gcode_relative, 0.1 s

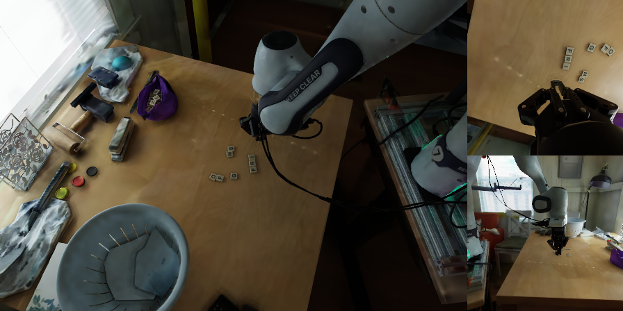R 461 -169 45, 4 1 -100, 99 11 4, 17. Camera 586 342 821, -4 -50 -86, -100 10 0

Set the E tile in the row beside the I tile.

G91 G1 X2.4 Y3.6 Z-2.9 A-0.1 B-0.1 C-0.4 S0.0
